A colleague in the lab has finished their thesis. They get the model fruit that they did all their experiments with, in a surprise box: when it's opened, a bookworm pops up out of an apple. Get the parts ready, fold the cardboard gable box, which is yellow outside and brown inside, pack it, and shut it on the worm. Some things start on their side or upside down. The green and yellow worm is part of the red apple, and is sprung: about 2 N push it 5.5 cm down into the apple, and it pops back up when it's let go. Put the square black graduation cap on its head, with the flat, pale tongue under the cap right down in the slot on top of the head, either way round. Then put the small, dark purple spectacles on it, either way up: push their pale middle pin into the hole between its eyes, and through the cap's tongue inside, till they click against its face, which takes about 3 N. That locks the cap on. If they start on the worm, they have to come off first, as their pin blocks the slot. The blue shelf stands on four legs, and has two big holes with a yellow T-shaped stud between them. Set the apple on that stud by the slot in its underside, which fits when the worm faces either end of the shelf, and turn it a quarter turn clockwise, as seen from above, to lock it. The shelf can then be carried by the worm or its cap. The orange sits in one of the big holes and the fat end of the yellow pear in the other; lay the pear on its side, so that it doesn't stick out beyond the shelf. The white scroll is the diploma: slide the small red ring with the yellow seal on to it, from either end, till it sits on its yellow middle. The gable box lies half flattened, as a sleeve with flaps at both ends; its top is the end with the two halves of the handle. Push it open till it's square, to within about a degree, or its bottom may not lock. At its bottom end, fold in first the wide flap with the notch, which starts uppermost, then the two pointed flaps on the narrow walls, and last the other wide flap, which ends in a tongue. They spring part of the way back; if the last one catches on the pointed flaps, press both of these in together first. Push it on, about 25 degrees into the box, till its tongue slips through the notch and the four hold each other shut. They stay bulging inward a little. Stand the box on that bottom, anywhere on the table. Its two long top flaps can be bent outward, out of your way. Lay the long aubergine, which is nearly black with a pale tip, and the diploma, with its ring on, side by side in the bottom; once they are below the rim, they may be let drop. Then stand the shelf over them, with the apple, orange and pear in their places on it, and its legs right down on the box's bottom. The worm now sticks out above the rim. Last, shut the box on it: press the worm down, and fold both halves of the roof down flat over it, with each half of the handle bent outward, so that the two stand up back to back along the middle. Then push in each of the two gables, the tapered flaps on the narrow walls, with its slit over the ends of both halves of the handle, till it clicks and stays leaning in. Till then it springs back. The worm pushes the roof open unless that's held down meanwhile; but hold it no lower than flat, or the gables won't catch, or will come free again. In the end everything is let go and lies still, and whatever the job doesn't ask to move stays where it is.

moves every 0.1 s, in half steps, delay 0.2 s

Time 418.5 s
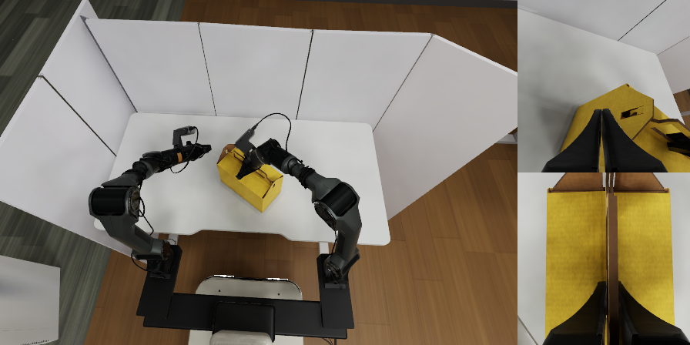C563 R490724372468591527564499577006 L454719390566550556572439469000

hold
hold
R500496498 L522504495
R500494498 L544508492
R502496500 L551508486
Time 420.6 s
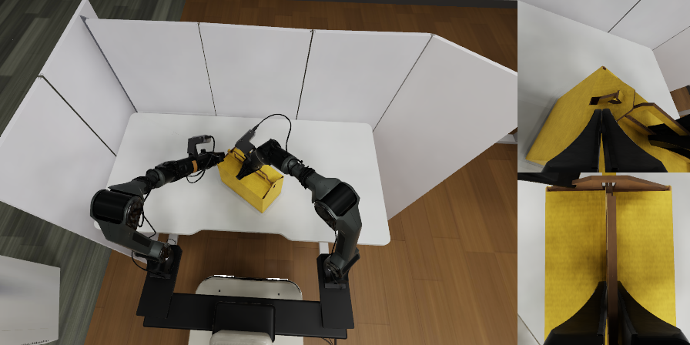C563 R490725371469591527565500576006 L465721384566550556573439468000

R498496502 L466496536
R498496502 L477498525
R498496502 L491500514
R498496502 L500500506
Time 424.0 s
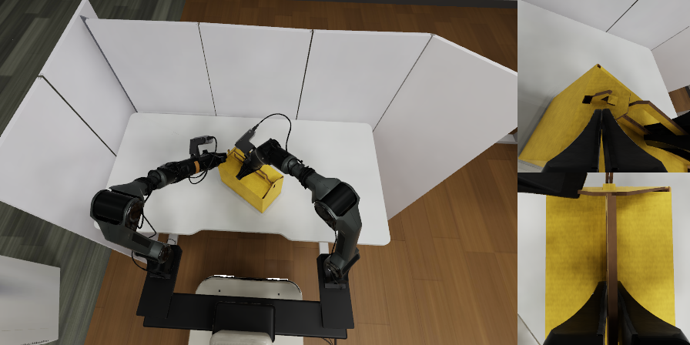C563 R490724371469591527565500576006 L469721382566549556572439469000

L470488499
L455458490503492488500
L449428482507482476500
L456392468516472457500
L464368460523466443500
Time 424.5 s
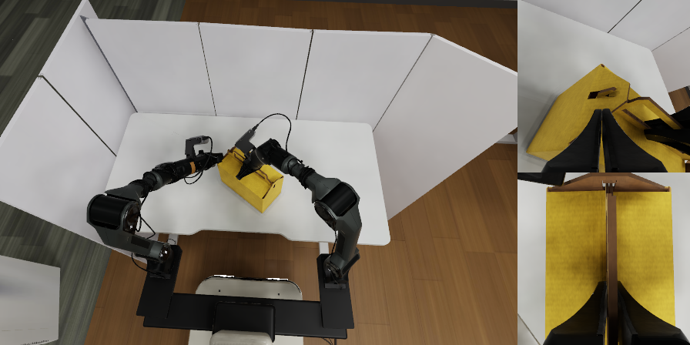C563 R490724371469591527565500576006 L464716380566547559571437470000

L483356445527470431500
L497352434529478427500
L540378416519496427500
L574402404507512430500
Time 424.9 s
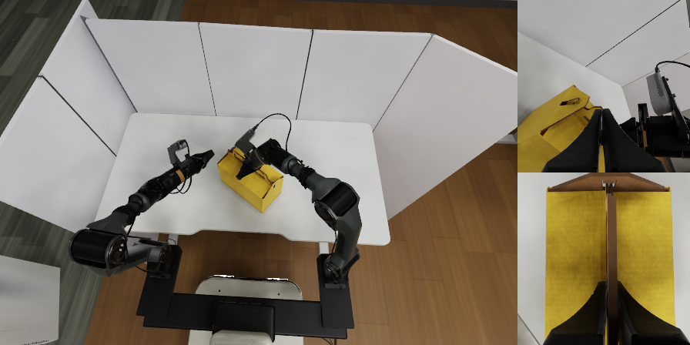C563 R490724371469591527565500576006 L460696371565517574552419473000

L602438403491524438500
L612462407479528445500
L618480410470526455500
L622492416464522464500
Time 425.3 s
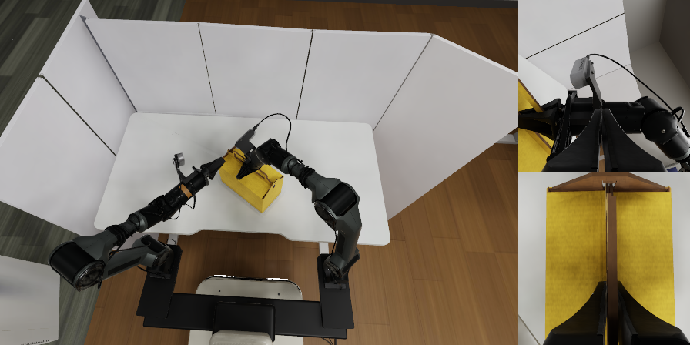C563 R490724372469591527565500576006 L477685353576494565518406471000

L623522432461510480500
L625540444459500490500
L609576475460480506500
L592604498463464516500
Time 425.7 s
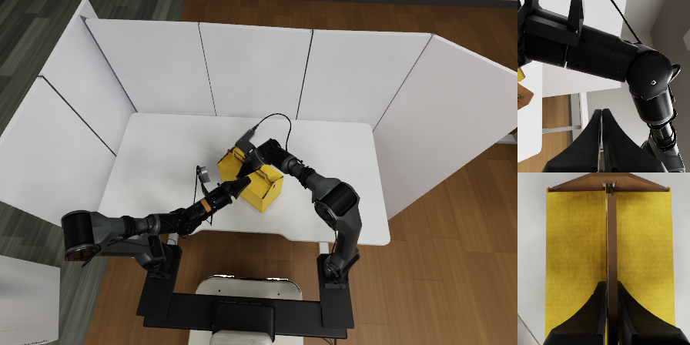C563 R490724372469591527565500576006 L498690338582500557504400494000

L571626521465446524500
L558638533467436526500
L540614534475442521500
L527590529481450515500
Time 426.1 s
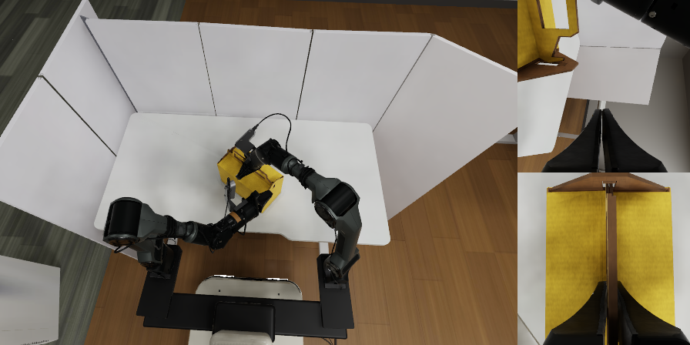C563 R490724372469591527565500576006 L512711337566523571515403518000

L513546521490470508500
L507516514498484502500
L502498510502492500500
L502494510504494500500
